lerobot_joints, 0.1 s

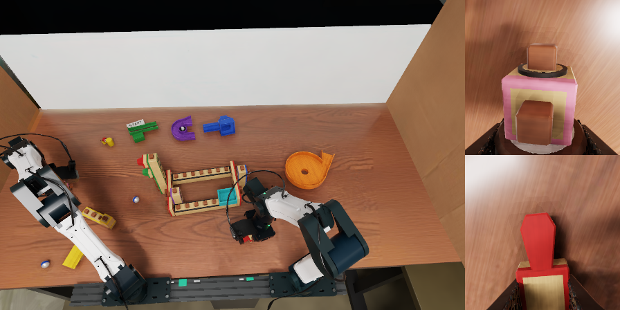R joints 30 84 36 -40 -15 -81, 160 -114 17, -10 23 -97, 92 39 0, 31. L joints 41 137 117 -64 -5 108, 350 595 46, 1 14 -99, -92 -39 -7, 51. Camera -150 -30 964, 56 -2 -83, -4 -100 0
{"right_j1.pos": 30.1, "right_j2.pos": 83.8, "right_j3.pos": 36.4, "right_j4.pos": -40.4, "right_j5.pos": -15.2, "right_j6.pos": -80.8, "right_grip.pos": 30, "left_j1.pos": 41.3, "left_j2.pos": 136.9, "left_j3.pos": 117.0, "left_j4.pos": -64.2, "left_j5.pos": -4.9, "left_j6.pos": 108.5, "left_grip.pos": 50}

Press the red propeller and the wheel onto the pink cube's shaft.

{"right_j1.pos": 30.1, "right_j2.pos": 83.8, "right_j3.pos": 36.4, "right_j4.pos": -40.4, "right_j5.pos": -15.2, "right_j6.pos": -80.8, "right_grip.pos": 0, "left_j1.pos": 37.9, "left_j2.pos": 129.5, "left_j3.pos": 117.3, "left_j4.pos": -64.0, "left_j5.pos": -2.3, "left_j6.pos": 103.6, "left_grip.pos": 9}
